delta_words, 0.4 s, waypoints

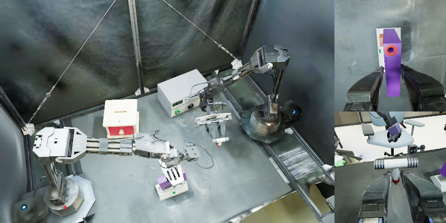R 211 915 542, 19 21 -96, -98 -1 -19, 13. L 18 944 409, 15 99 5, 36 -1 -93, 24. Camera 1075, 0 80 61, 100 0 0

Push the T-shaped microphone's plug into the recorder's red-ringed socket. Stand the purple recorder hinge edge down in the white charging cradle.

R right 0 tipaway 0 close 13 L left 1 down 6 near 1 tipaway 0 close 24
